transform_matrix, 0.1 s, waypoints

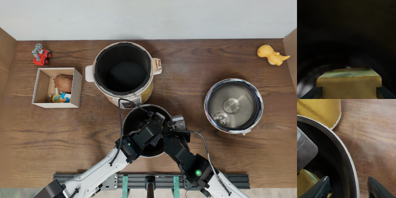R 249 -90 152, 79 16 -59, 19 -98 0, 42. L 241 -24 90, 43 -40 -81, -54 -83 12, 46. Camera 156 0 858, 27 1 -96, 0 -100 -1
right matrix: 0.577 0.191 0.794 0.249 0.112 -0.982 0.155 -0.090 0.809 -0.001 -0.588 0.152; gripper: 0.042
left matrix: 0.724 -0.542 0.427 0.241 -0.388 -0.831 -0.398 -0.024 0.571 0.122 -0.812 0.090; gripper: 0.046

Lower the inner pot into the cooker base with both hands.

right matrix: 0.586 0.185 0.789 0.249 0.110 -0.983 0.149 -0.095 0.803 -0.001 -0.597 0.146; gripper: 0.041
left matrix: 0.736 -0.546 0.401 0.233 -0.397 -0.827 -0.399 -0.020 0.549 0.135 -0.825 0.078; gripper: 0.036
